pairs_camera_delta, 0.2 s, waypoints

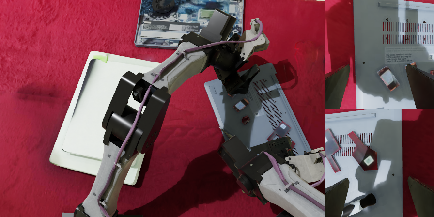R 292 148 836, 69 -9 72, 30 94 -16, 87. L 218 -86 928, 77 20 61, 25 78 -57, 87. Camera 881, -7 -35 -93

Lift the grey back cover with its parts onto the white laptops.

R: position x=-11 y=-25 z=+0 rotation rx=+3.2 ry=-1.2 rz=+0.7 | L: position x=+1 y=+33 z=+1 rotation rx=-4.9 ry=-1.1 rz=+1.0 grip=+1
